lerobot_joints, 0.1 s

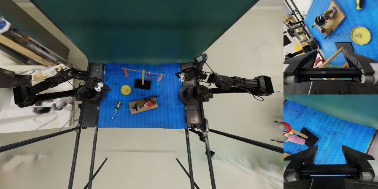R joints -5 -53 49 -33 62 67, 121 -271 264, 54 47 -70, 48 -85 -20, 61. L joints 25 -54 50 -35 63 157, -10 239 261, -24 -68 -69, 48 54 -69, 61. Camera -158 7 802, 20 0 -98, 1 -100 0
{"right_j1.pos": -5.2, "right_j2.pos": -52.6, "right_j3.pos": 48.8, "right_j4.pos": -33.3, "right_j5.pos": 61.8, "right_j6.pos": 66.9, "right_grip.pos": 98, "left_j1.pos": 24.6, "left_j2.pos": -53.6, "left_j3.pos": 49.7, "left_j4.pos": -34.8, "left_j5.pos": 62.6, "left_j6.pos": 157.2, "left_grip.pos": 98}

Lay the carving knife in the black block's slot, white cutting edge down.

{"right_j1.pos": -5.4, "right_j2.pos": -52.0, "right_j3.pos": 47.8, "right_j4.pos": -33.6, "right_j5.pos": 61.6, "right_j6.pos": 66.5, "right_grip.pos": 100, "left_j1.pos": 24.3, "left_j2.pos": -53.0, "left_j3.pos": 48.4, "left_j4.pos": -35.1, "left_j5.pos": 62.1, "left_j6.pos": 156.8, "left_grip.pos": 100}
